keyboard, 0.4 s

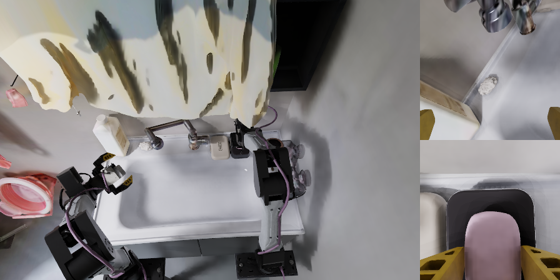R 130 947 602, -2 88 48, 100 -1 6, 44. L -343 834 416, 51 34 79, 59 53 -60, 94. Camera 985, -1 84 54, 100 1 0

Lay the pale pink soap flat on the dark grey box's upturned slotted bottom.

R> r1 z20
